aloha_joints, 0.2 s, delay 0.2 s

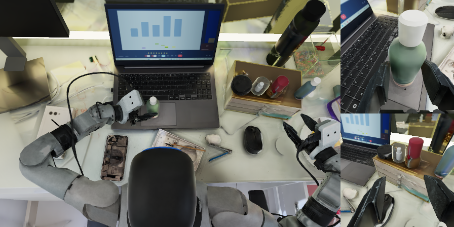R joints 29 -59 -68 -4 52 38 64, 213 -359 182, 88 35 -31, 37 -93 0, 51. L joints -70 78 -78 -17 -73 5 -24, 293 34 76, 31 -85 -42, -94 -34 1, 39. Camera -8 10 839, 35 -4 -94, -2 -100 4
[-1.220, 1.358, -1.361, -0.301, -1.277, 0.081, -0.412, 0.48, 0.505, -1.036, -1.178, -0.070, 0.900, 0.661, 1.123, 0.62]

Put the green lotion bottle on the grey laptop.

[-1.198, 1.345, -1.364, -0.282, -1.260, 0.057, -0.421, 0.31, 0.505, -1.036, -1.178, -0.070, 0.900, 0.661, 1.123, 0.61]
